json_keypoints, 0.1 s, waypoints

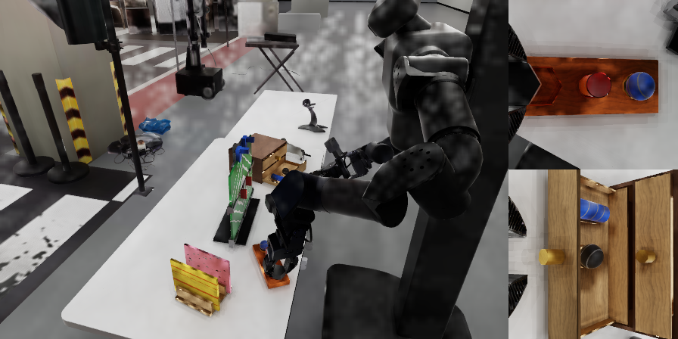R 268 -243 28, 77 -30 -57, -37 -93 0, 33. L 308 333 62, 13 -23 -96, -88 -48 -1, 39. Camera 221 1039 797, 19 -85 -50, -98 -21 0
{"right": {"points": [176.6, -206.7, 95.9, 278.2, -217.9, 27.6, 258.8, -267.3, 27.5]}, "left": {"points": [291.5, 360.3, 178.1, 281.6, 319.1, 62.0, 333.5, 347.4, 62.6]}}

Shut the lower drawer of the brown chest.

{"right": {"points": [175.3, -206.0, 94.7, 276.7, -217.6, 26.3, 258.0, -265.9, 26.4]}, "left": {"points": [289.7, 359.8, 173.6, 296.3, 327.5, 57.8, 313.9, 337.0, 57.8]}}
